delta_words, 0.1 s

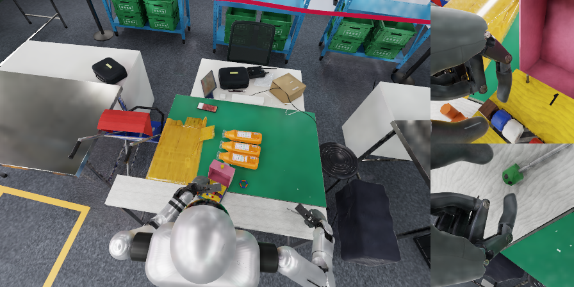R 587 1306 329, -19 96 23, 45 -12 88, 35, tips 16 99 122, 8 133 140, -4 97 79, -24 102 82, -45 98 76. L -16 1257 489, 35 93 5, -44 21 -87, 22, tips 3 -106 115, -4 -127 140, -11 -95 78, -31 -98 78, -52 -94 71. Camera 1341, 2 84 54, 100 -3 0

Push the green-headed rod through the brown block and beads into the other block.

R down 6 away 5 tipaway 0 close 1t500500500i500500500r500500500 L tipaway 0 open 4t500500500i500500500
